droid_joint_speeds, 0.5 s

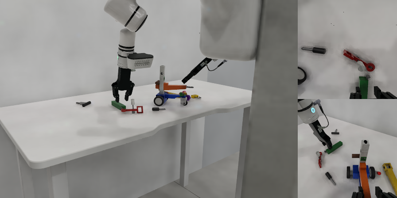R joints -2 93 -155 -123 -18 48 -310, 267 -78 113, 59 38 -71, 54 -84 0, 30. L joints -35 -109 112 78 -30 -79 152, 384 169 51, 25 -5 -97, 16 99 -1, 34. Camera -465 763 318, 73 -63 -26, -65 -76 0

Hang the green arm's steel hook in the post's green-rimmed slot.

[0.00, 0.00, 0.00, 0.00, 0.00, 0.00, 0.00, 0.50, -0.01, -0.01, 0.01, -0.07, 0.00, 0.07, 0.02, 0.43]
